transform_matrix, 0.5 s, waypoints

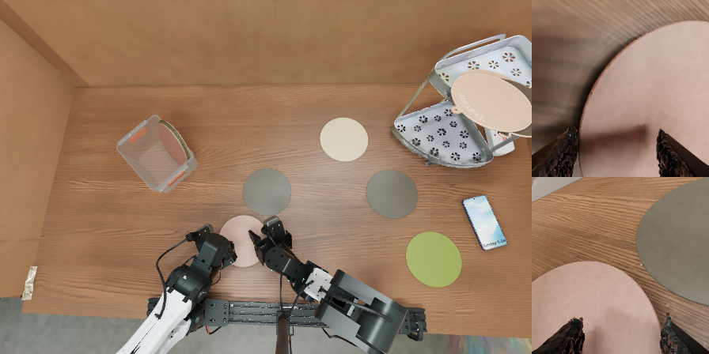R 237 70 34, 64 59 -50, 49 -81 -32, 46. L 178 175 33, 38 -11 -92, 47 -83 30, 49. Camera 152 -10 945, 27 7 -96, 3 -100 -6
right matrix: 0.592 0.494 0.637 0.237 0.041 -0.808 0.588 0.070 0.805 -0.322 -0.499 0.034; gripper: 0.046
left matrix: 0.797 0.470 0.379 0.178 0.544 -0.831 -0.114 0.175 0.261 0.297 -0.918 0.033; gripper: 0.049

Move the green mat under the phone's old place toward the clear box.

right matrix: 0.579 0.483 0.657 0.237 0.061 -0.829 0.556 0.058 0.813 -0.281 -0.510 0.031
left matrix: 0.802 0.474 0.364 0.172 0.540 -0.836 -0.100 0.183 0.256 0.277 -0.926 0.033; gripper: 0.048
